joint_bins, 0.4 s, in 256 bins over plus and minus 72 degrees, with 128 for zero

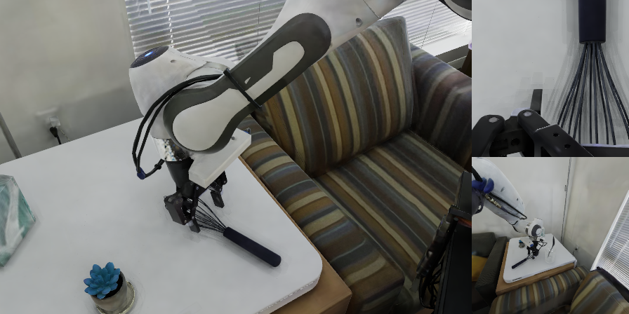R joints -20 66 30 -78 -29 119 24, 638 46 23, -28 4 -96, 15 99 0, 73. Camera 352 489 683, 33 -65 -69, -89 -45 0

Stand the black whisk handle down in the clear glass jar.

128 128 128 129 128 127 127 93
